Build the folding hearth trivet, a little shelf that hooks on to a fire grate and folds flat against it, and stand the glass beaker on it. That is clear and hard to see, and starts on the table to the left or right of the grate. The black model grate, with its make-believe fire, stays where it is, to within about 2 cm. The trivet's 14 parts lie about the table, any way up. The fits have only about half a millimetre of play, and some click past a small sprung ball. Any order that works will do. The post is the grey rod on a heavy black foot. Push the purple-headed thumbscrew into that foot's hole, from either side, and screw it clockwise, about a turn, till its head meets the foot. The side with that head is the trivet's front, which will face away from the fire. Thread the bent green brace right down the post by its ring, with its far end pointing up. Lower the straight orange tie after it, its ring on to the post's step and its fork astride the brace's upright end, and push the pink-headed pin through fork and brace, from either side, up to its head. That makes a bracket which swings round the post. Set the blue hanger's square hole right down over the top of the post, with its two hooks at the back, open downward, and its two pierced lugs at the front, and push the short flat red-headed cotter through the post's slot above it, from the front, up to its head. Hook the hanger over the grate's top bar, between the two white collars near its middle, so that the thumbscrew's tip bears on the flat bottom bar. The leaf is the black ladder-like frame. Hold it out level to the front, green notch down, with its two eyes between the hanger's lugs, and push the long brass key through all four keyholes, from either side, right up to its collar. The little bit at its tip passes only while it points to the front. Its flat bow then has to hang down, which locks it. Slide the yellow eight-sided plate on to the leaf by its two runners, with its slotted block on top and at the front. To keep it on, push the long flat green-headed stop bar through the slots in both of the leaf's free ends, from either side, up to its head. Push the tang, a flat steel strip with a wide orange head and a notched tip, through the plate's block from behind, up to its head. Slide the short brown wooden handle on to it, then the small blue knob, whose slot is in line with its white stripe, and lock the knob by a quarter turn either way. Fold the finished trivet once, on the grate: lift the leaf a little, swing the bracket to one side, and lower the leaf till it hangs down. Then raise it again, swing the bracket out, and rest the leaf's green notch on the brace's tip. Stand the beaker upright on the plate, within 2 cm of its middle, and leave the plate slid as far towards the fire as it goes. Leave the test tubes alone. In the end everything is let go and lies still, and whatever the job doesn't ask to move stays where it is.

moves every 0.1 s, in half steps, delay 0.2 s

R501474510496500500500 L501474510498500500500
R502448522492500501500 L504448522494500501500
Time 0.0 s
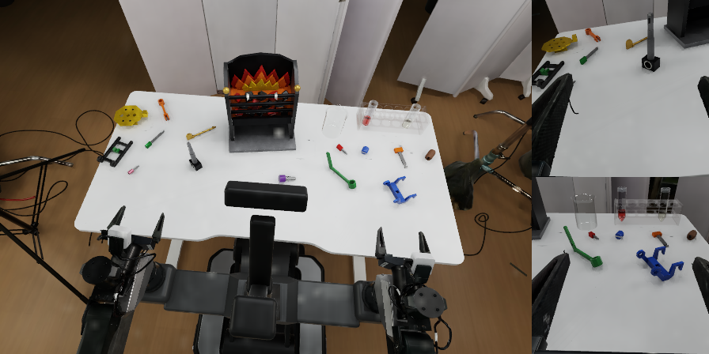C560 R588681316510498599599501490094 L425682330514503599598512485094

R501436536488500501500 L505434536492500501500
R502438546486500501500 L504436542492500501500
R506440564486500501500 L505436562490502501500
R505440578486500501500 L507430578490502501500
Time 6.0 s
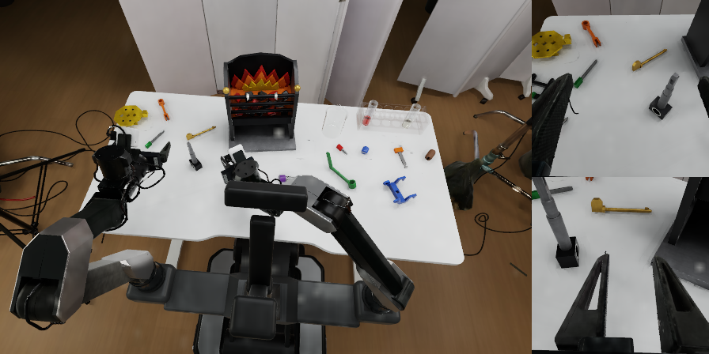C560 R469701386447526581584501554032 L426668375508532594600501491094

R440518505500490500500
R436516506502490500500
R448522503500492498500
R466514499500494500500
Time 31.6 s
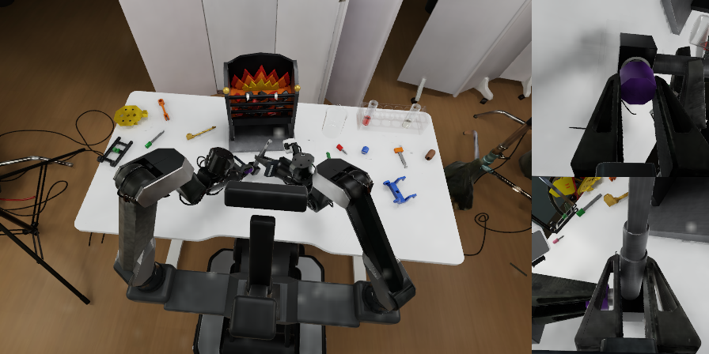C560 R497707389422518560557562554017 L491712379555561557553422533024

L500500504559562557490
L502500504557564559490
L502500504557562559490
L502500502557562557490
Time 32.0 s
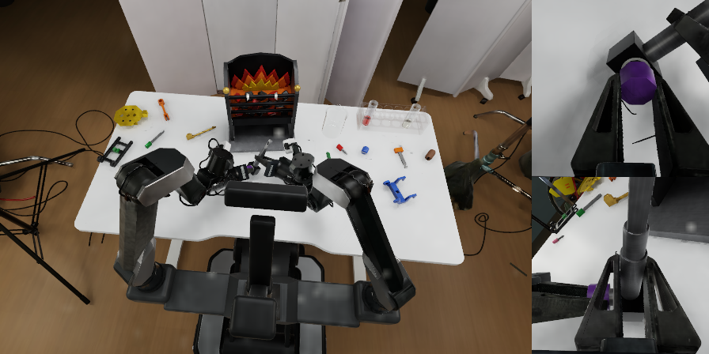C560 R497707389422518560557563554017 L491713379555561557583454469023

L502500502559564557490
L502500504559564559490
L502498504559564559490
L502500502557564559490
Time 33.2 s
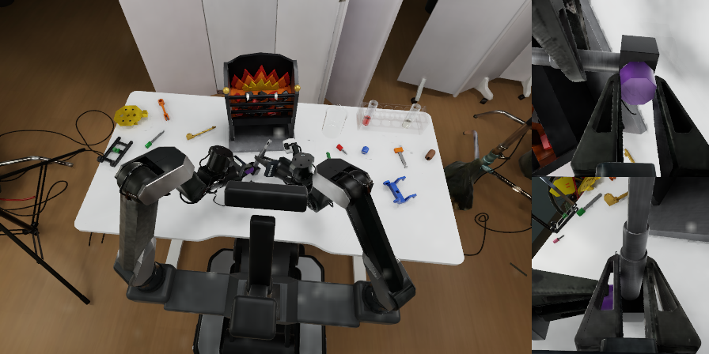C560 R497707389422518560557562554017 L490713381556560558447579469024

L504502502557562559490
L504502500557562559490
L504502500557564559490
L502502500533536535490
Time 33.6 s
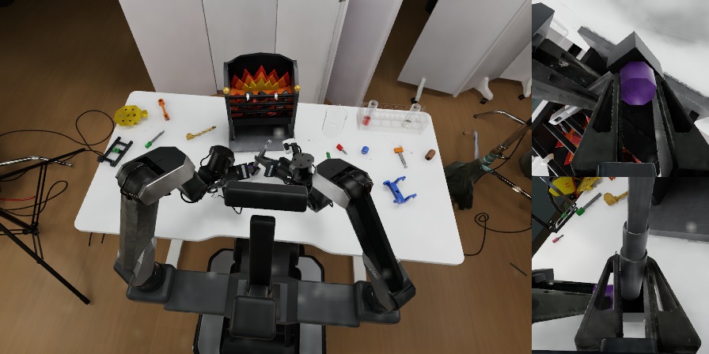C560 R497707389422518560557562554017 L491713381556560557418547532024

L502502500507510509490
L502502498
L502502498
L502502498
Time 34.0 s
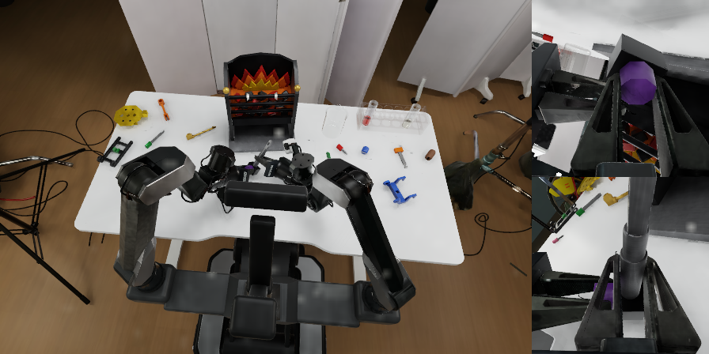C560 R497707389423518561557563554017 L491712381556560558418529550024

L502502498
L502502498
L502502498
L500502498
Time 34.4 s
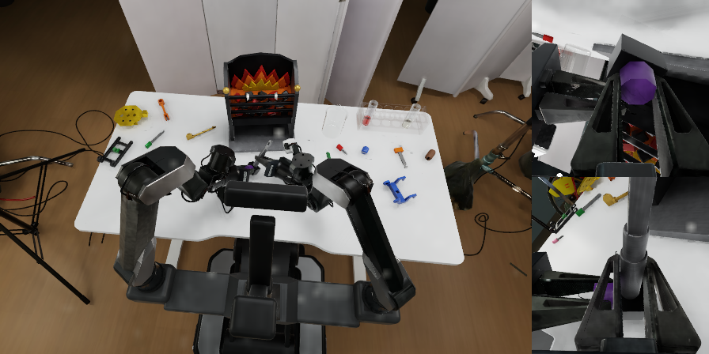C560 R497707389423518561557563553017 L491712381556560558418528550024

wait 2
L502502498500500500514
L502502498500500500513
L502500498500500500511
L496496504
L496496504
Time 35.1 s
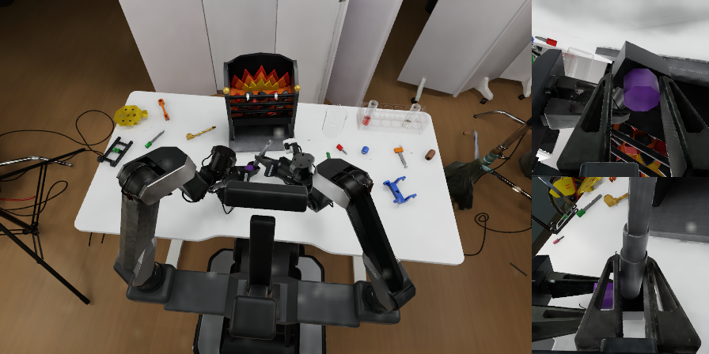C560 R497707389422518561556563554017 L492713381556561556419528551035

L498496504
L498498502476470474500
L498498502451444448500
L498498502445436441500
L498498502443436441500
L498500502443436441500
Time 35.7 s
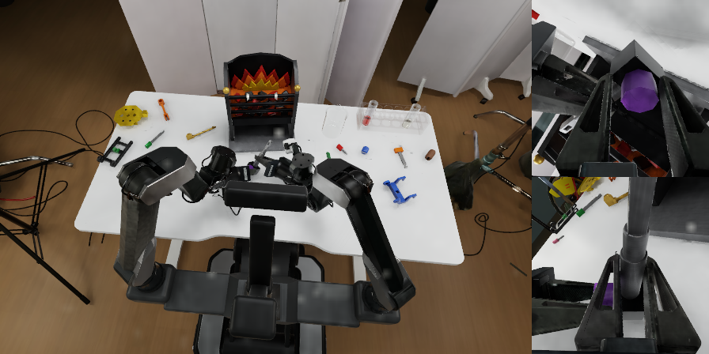C560 R497707389422518561557563554017 L492713380556560557426567503035

L498500504443436441500
L498498502443436441500
L498498502443438441500
L498500502469464467500
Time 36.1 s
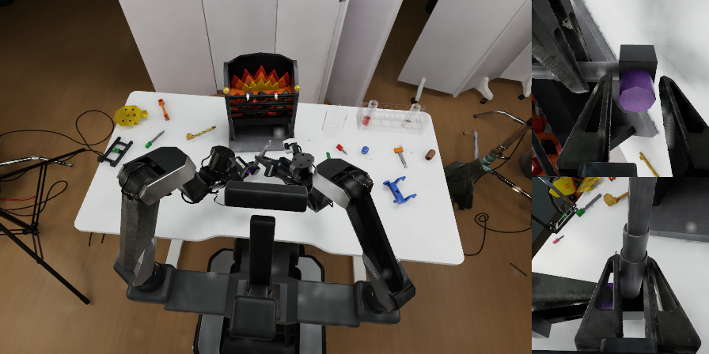C560 R497707389422518561557563554017 L492713380556560557466580450035

L498500502493490493500
L498502502500500500465
L498500502500500500465
L498502502500498500477
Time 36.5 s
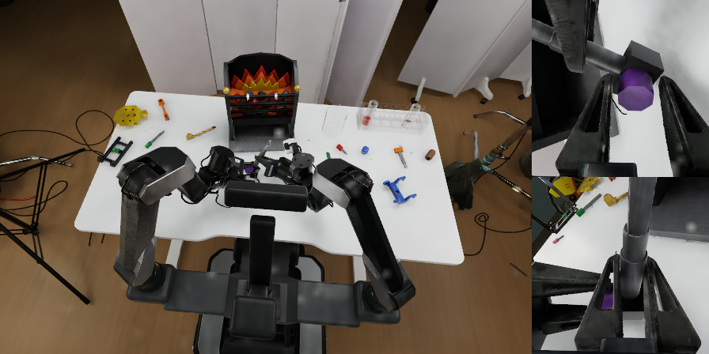C560 R497707389422518560557563554017 L492713380556560557486575436024

L498500502500498500477
L498502500500500500477
hold
hold
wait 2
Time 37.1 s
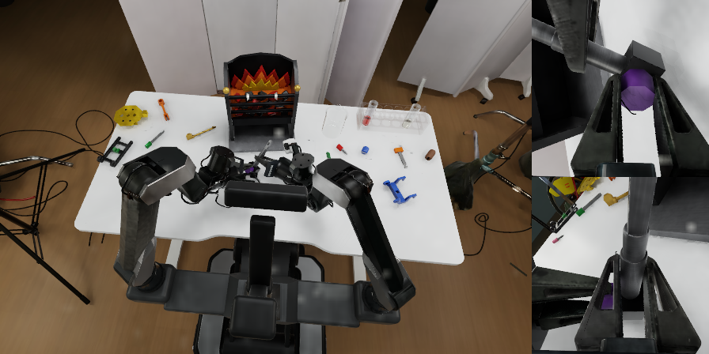C560 R497707389422518560557562554017 L492713380556559558486575436024

L500500502524526526490
L500502502549554550490
L504502498557564559490
L509502491555566559490
L515502485553570560490
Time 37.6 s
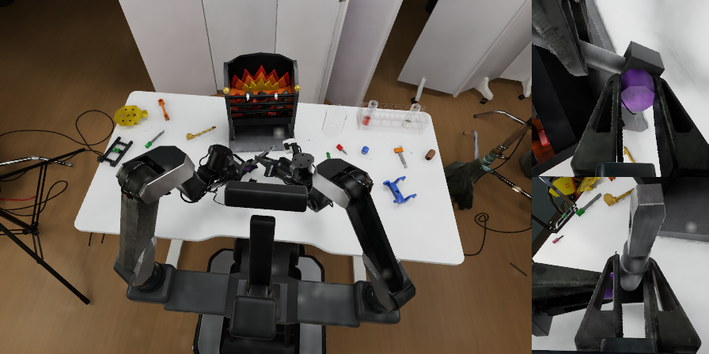C560 R497707389422518560556563553017 L489713384553559561444578474024

L519504482554572561490
L518504480529546536490
L521498484507518505477
L521496486500510498478
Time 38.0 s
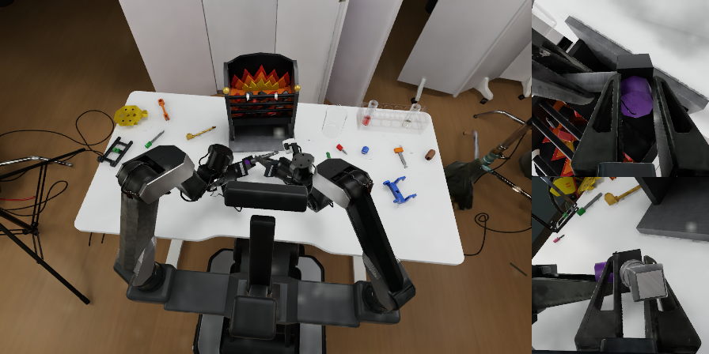C560 R497707389422518560556563554017 L489714383553560560419556516023

L521496486500510498479
L521496484500510498490
L519496484500510498490
L519498486500508498490
L517498486500508498490
L517498486500508498490
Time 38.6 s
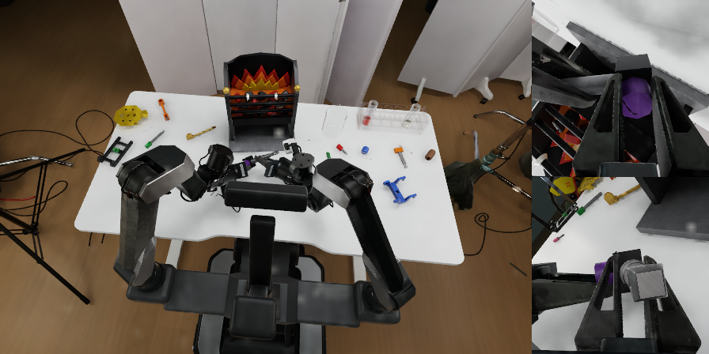C560 R497707389422519560556563554017 L489714383553560560418555517022

L517496486500508498490
L517496488500508498490
L517496488500508498490
L517496488500508498490
L517496488500506498490
L517496488500506498490
L517496488500506498490
L517496488500506496490
L507498493500504498490
L498502500500500500490
L500500500500500500519
L502500500500502500519
L500498500500500500515
R500504498 L491498509
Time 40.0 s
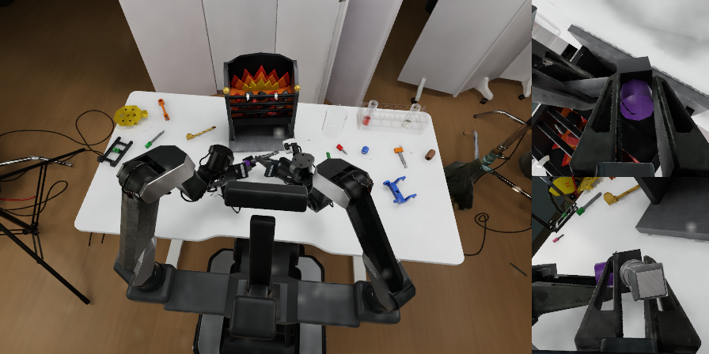C560 R497706389422518561556562554017 L490714382555561558419555519038

R500504498 L491498509
L491498509
L493498507
L481482490
L469464473
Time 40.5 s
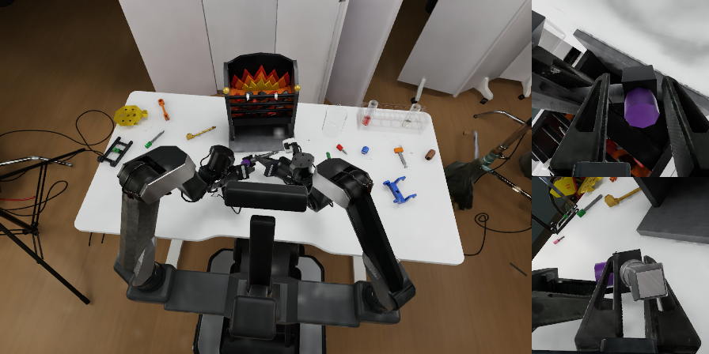C560 R497706389422518560556562554017 L490714382555561558419555519039

L474460478491494493500
L485464493481488488500
R504500502501492492490 L493474507475484486505
R506496503505486486490 L497478510473484484505
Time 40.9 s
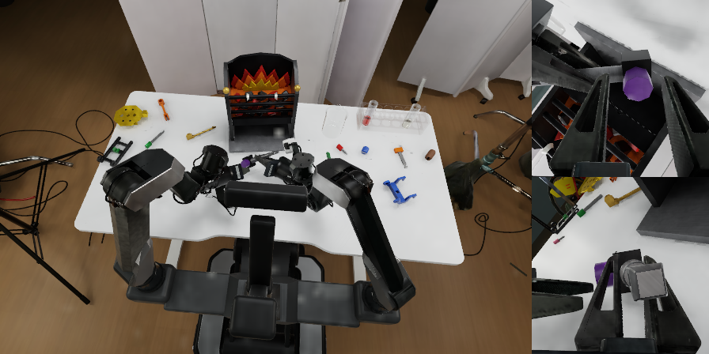C560 R497706389422518560556562554017 L485709378554563555420559511039

R509488507510482481490 L499478512471484485506
R509480509514478479490 L497480512471484485500
R508484505512476477490 L499480514471484485500
R508486503512476477490 L497484514471484487500
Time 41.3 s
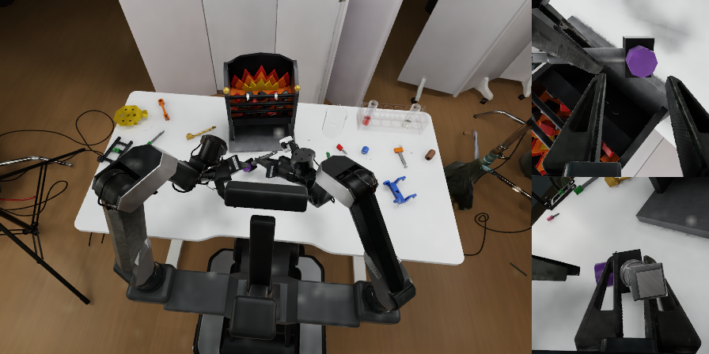C560 R497708388417529548556550567017 L485706379555570545428567485047

R508486505512476477490 L499486514471484487505
R508488505512476475490 L499484512469482485505
R508486505512476475490 L497486512469482485506
R506486503512476477490 L497484514471484487500
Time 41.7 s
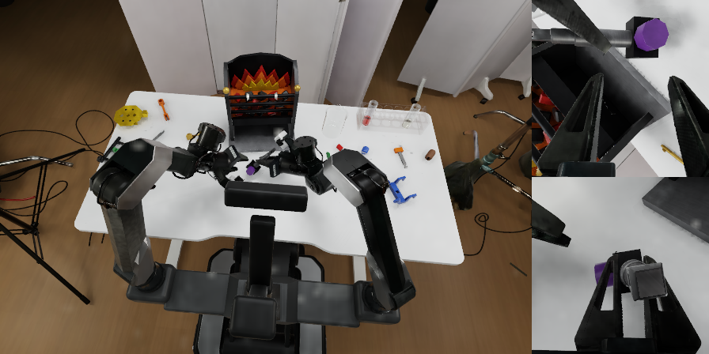C560 R498708387416542535550534580017 L485703380558573536438569462052

R506488503512476477490 L497486514471484487500
R506492503510474475490 L499486514469484487500
R508494503510474475490 L497486512469484487505
R507492505510476475490 L497486512469482485505
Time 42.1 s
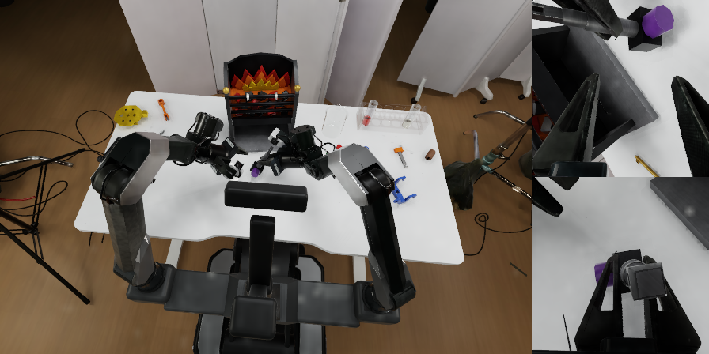C560 R499709386419554524540521589017 L485701382561574528448564444054

R504496502510476475490 L497486512471482485500
R502496500510474475490 L497486512471484487500
R502496498508474475490 L497486512469484487500
R502496500508474475490 L497486514469484487500
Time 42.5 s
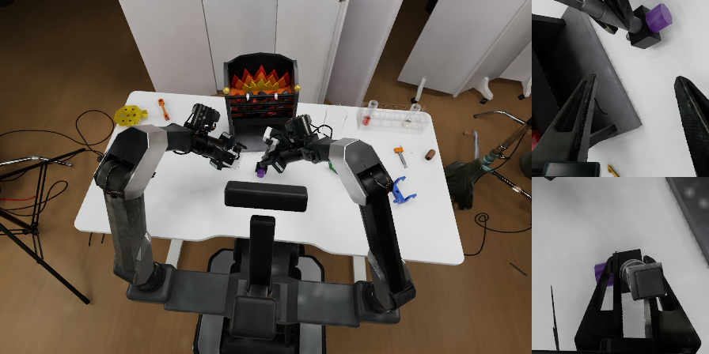C560 R501708386427567515526507596017 L485698383566572519462554425059

R500508500506480481490 L497486514471484487500
R500516500505488490490 L497488512473484486500
R502518498501494494490 L497492508481490492500
R502508498 L497492508479490492500
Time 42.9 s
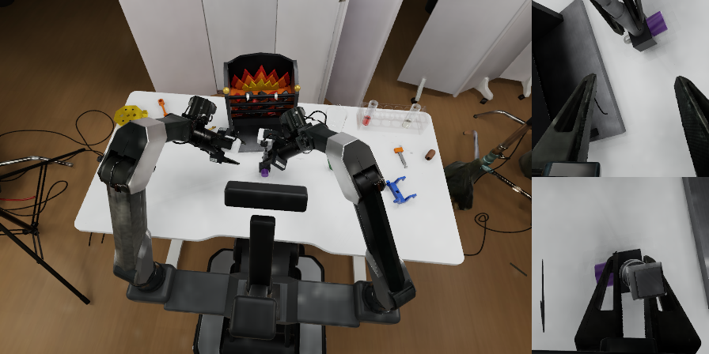C560 R501710386435576509512499599017 L485695384572568510476539411059

R500500498 L499488510473486488500
L497492510483490491500
L497494510483490491500
L499490508475486488500
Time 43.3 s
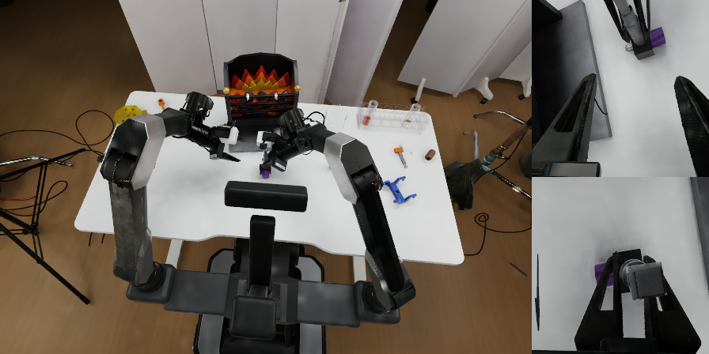C560 R501711386436576508512499599017 L485693386575565507484528405059

L499492508481490492500
L497494506485492493500
L499492506481490492500
L497496506488494495500
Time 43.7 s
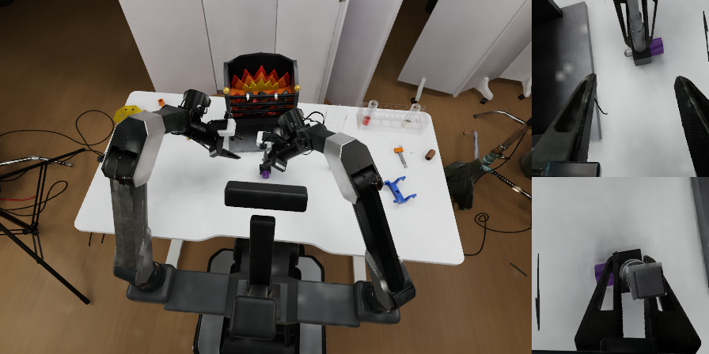C560 R501711386436576508511499599017 L485691386579561503492515402059

L498500504
hold
hold
hold
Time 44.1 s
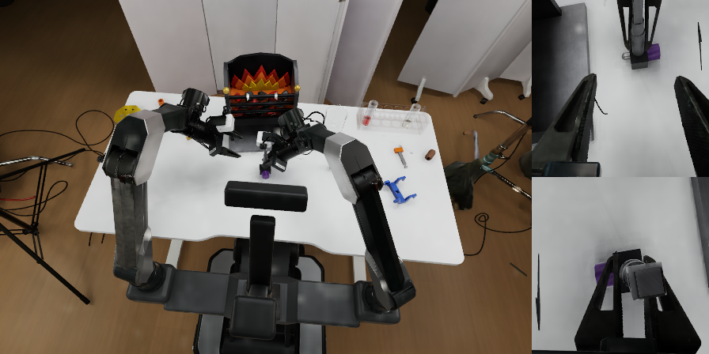C560 R501711386436576508511499599017 L485691387580560502495510401059

R498504500498502500490
R498510498
R498514498496502498490
R500520496494502499490
R502518496
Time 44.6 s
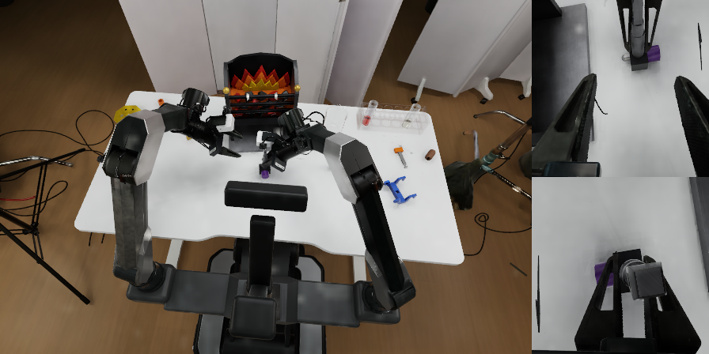C560 R501711386435576508512499599017 L485691387580560502495510401059

R502512498
R502512498
R502512498
R502512498
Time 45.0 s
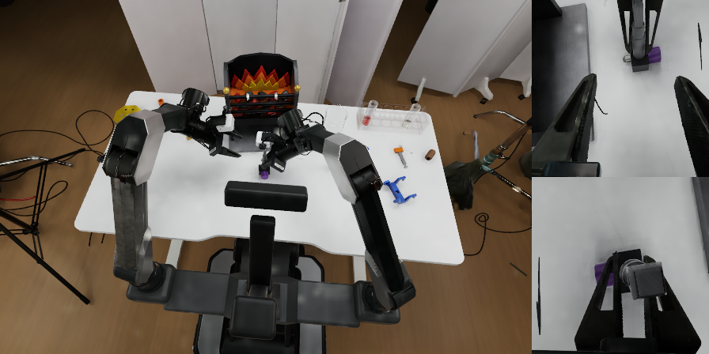C560 R501711386435576508512500599017 L485691387580559502495510401059

R502512498
R502510498
R502508498
R502506498
R502504498
hold
R500500500500500500517
R500500502500500500517
R518478500500500500514
R536456499
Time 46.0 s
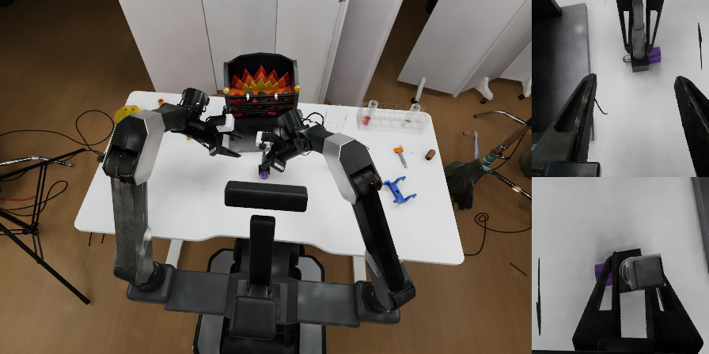C560 R501711386435576508512500599031 L485691387580559502495510401059

R557454507502506498500
R572454520504512498500
R558474515502510498500
R561484513502510496500
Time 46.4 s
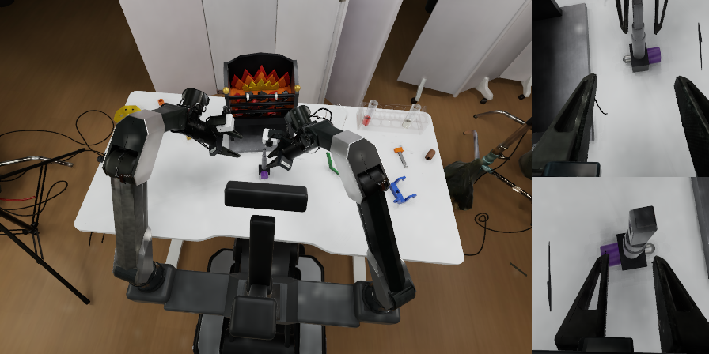C560 R509705385436576508514501599032 L485691387580559502495510401059

R569486512501512494500
R577484513499516492500
R581480513499518494500
R581484507499516494500
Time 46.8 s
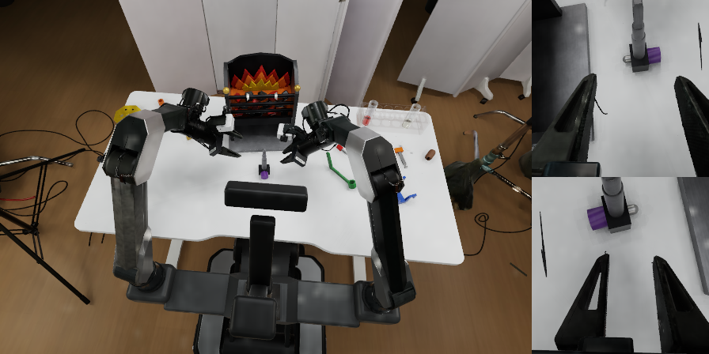C560 R521703387440579513522501598032 L485691387580559502495510401059

R583488503499516492500
R582492501497518492505
R580494495497518492505
R580496493497518492500
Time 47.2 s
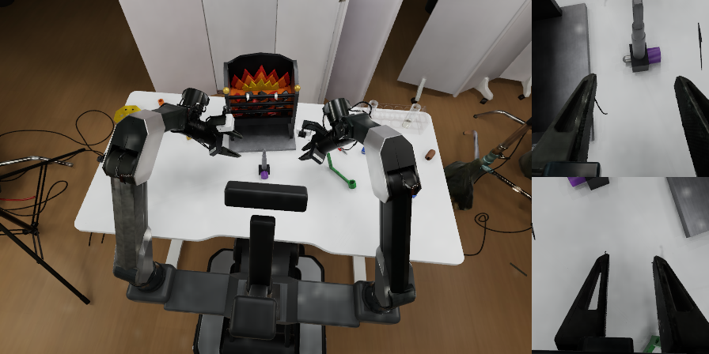C560 R536701388445582518533501595034 L485691387580559502495510401059

R579498489497520492500
R581504487497522492500
R579506485497522492500
R577512481497522492500
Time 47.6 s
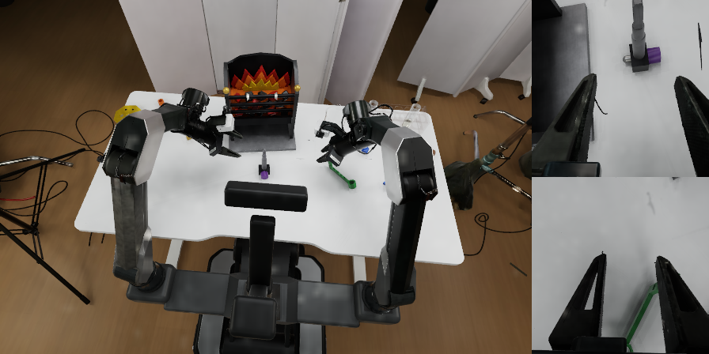C560 R553702385453586522546502589037 L485691387580559502495510401059

R572518476495524492500
R570522472495524490500
R563526468495522490500
R553528469495522492500
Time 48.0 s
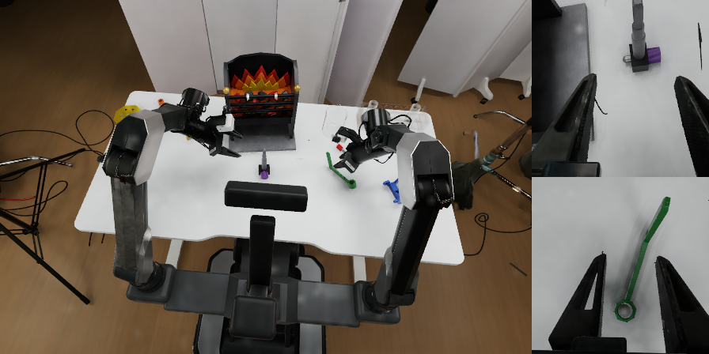C560 R564706381461588525558502582037 L485691387580559502495510401059

R546526472495518492500
R536522477497514494500
R523510488500510496500
R517510488500508496500
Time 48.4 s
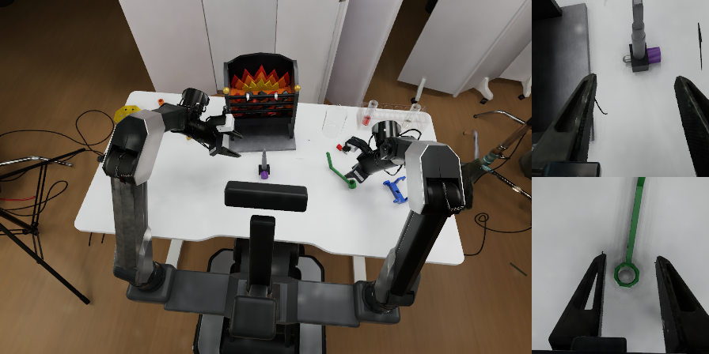C560 R573711376468591527567502574037 L485691387580559502495510401059

R515510491500508496500
R517512488500508498500
R515508491500506498500
R513508491500506496500
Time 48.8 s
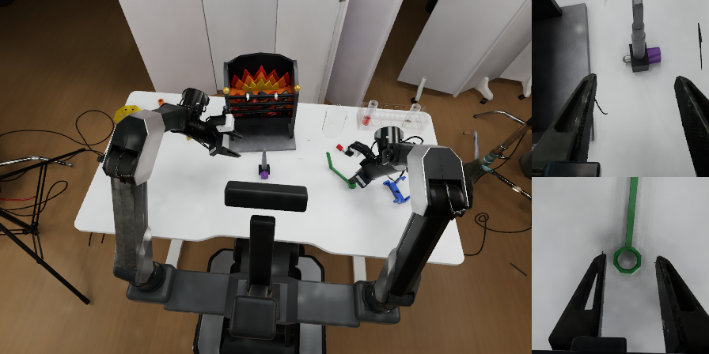C560 R576714373471592527571501570037 L485691387580559502495510401059

R511506493500506496500
R511506493
R512506495502506498500
R510504497
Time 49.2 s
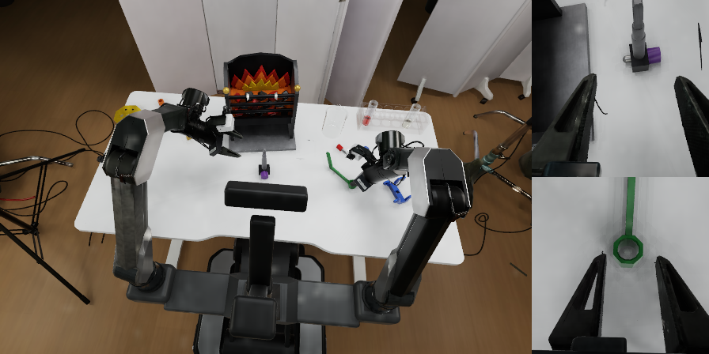C560 R577716371473593527573501568037 L485691387580559502495510401059

R506500499
R504498502
R504496504
R504496504
